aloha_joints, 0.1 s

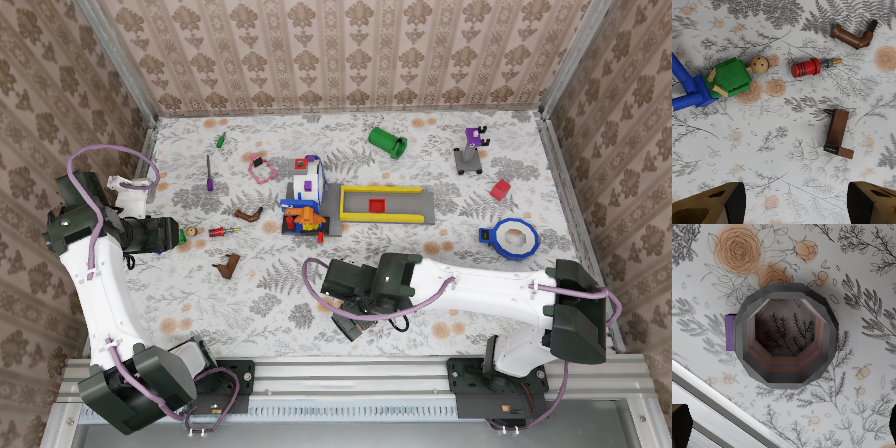R joints 73 85 65 -60 10 31, 114 -34 119, 21 12 -97, 65 -76 5, 90. L joints 29 64 69 -71 18 22, 235 372 218, 48 -9 -87, 0 -99 11, 47. Camera -158 1 948, 49 3 -87, 0 -100 -3
[0.507, 1.120, 1.203, -1.236, 0.317, 0.385, 0.51, 1.273, 1.485, 1.143, -1.045, 0.171, 0.533, 0.97]

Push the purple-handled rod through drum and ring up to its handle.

[0.507, 1.120, 1.203, -1.236, 0.317, 0.385, 0.51, 1.263, 1.488, 1.133, -1.001, 0.164, 0.535, 0.98]
